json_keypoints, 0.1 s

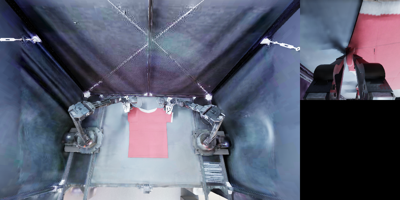R 291 -145 18, 7 40 -91, -99 17 0, 11. L 294 151 21, 7 -41 -91, 98 18 -1, 9. Camera -172 5 1140, 44 -2 -90, 1 -100 3
{"right": {"points": [282.7, -192.8, 127.9, 306.0, -147.6, 18.1, 275.3, -142.2, 18.2]}, "left": {"points": [285.6, 199.5, 130.7, 308.4, 153.3, 21.3, 279.7, 147.9, 21.5]}}

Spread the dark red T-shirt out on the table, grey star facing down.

{"right": {"points": [286.8, -191.4, 128.6, 305.1, -144.5, 19.2, 285.4, -140.9, 19.3]}, "left": {"points": [287.2, 197.9, 133.0, 306.3, 150.0, 24.2, 286.6, 146.1, 24.3]}}
